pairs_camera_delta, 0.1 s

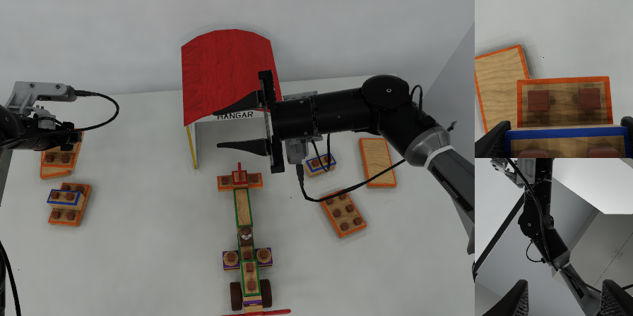R -17 -43 544, -98 12 17, 14 99 7, 44. L -368 -42 763, -2 0 100, 100 4 2, 63. Camera 772, 0 -51 -86

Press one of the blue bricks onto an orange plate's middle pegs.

R: position x=+0 y=+0 z=+0 grip=+1 | L: position x=-5 y=+30 z=-19 rotation rx=+0.6 ry=+1.4 rz=+0.9 grip=-40
